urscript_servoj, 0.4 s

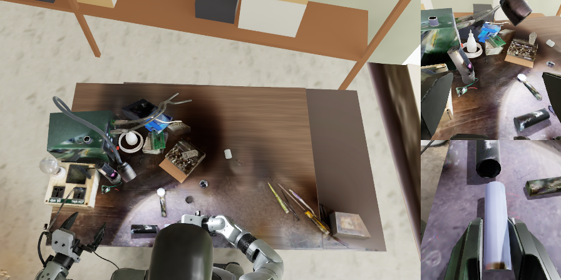R joints -38 -20 58 23 11 -6 39, 182 72 11, -4 87 -50, 100 5 -1, 19. L joints 11 18 79 -40 -22 51 -81, 154 295 219, 92 -29 -27, -29 -96 5, 82. Camera 21 -31 1145, 40 1 -92, 7 -100 2
servoj([-0.6694, -0.3561, 1.0052, 0.3998, 0.1951, -0.1003, 0.6741]) # right
rq_move(195) # right
servoj([0.1946, 0.3199, 1.3816, -0.7004, -0.3839, 0.8979, -1.4216]) # left
rq_move(0) # left

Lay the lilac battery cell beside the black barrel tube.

servoj([-0.6659, -0.3559, 1.0089, 0.3947, 0.1951, -0.0986, 0.6736]) # right
rq_move(236) # right
